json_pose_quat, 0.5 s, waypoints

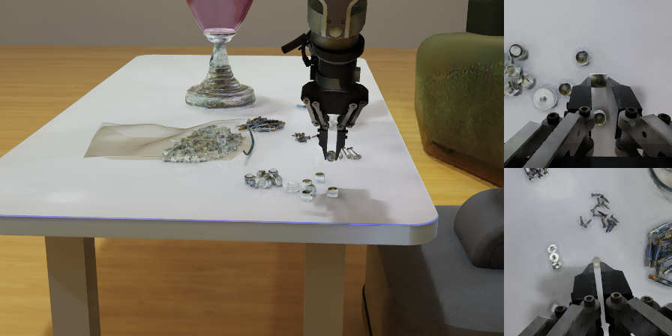R 252 -96 70, 11 48 -87, 99 -14 5, 7. L 241 261 51, 1 -38 -93, -100 4 -2, 14. Camera 286 1347 365, 6 -95 -30, -100 -7 0
{"right": {"position": [0.252, -0.096, 0.070], "rotation": [0.150, -0.724, -0.640, -0.208], "gripper": 0.007}, "left": {"position": [0.241, 0.261, 0.051], "rotation": [0.131, 0.679, -0.709, 0.142], "gripper": 0.014}}

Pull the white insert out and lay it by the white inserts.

{"right": {"position": [0.252, -0.150, 0.021], "rotation": [0.121, -0.753, -0.630, -0.142], "gripper": 0.000}, "left": {"position": [0.237, 0.268, 0.015], "rotation": [0.124, 0.685, -0.707, 0.128], "gripper": 0.000}}
